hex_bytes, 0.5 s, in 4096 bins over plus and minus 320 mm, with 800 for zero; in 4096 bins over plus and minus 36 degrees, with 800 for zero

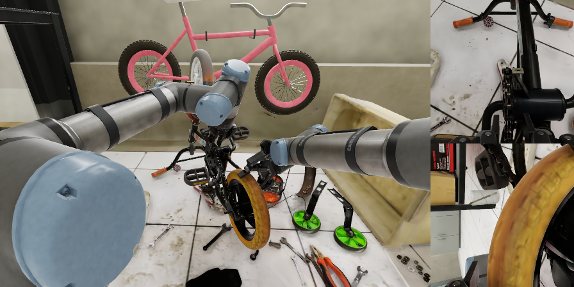R 91 440 577, -85 42 -32, 39 91 15, 78. L 0 368 723, -18 90 39, 91 0 42, 28. Camera 705, 0 45 89, 100 0 0

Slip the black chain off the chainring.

8008008008008008008ED7FB7FE8097F78217FCFF7
